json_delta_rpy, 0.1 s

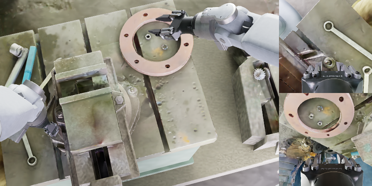R 651 -157 177, 52 57 -64, -74 68 0, 47. L 438 250 35, 0 0 -100, 71 70 0, 43. Camera 97 35 1199, 32 -8 -94, -25 -97 0

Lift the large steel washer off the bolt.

{"right": {"grip": 0.47}, "left": {"position": {"x": 0.3, "y": 0.7, "z": -1.6}, "grip": 0.43}}
